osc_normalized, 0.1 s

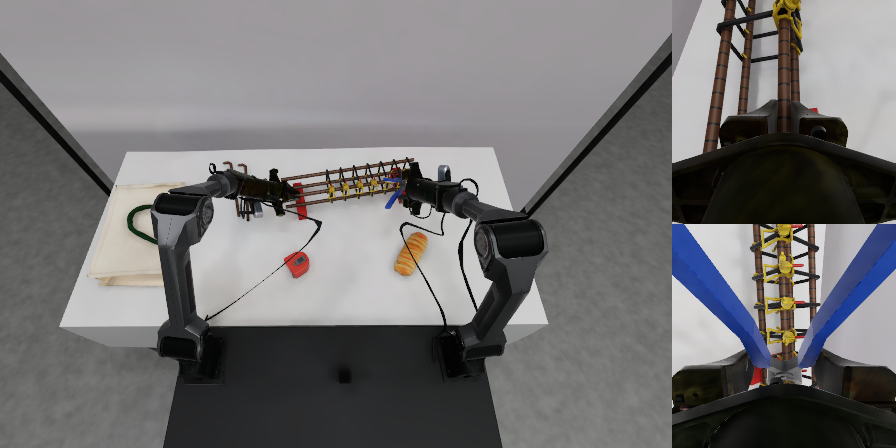R 450 -202 182, 65 33 -69, 70 9 71, 51. L 468 116 110, 32 -66 -68, -95 -19 -26, 12. Camera -161 3 1003, 51 -1 -86, -1 -100 1

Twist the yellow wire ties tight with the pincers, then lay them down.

[-0.017, -0.006, 0.020, -0.002, -0.003, -0.002, 0.06, 0.000, 0.000, 0.000, 0.000, 0.000, 0.000, 1.00]
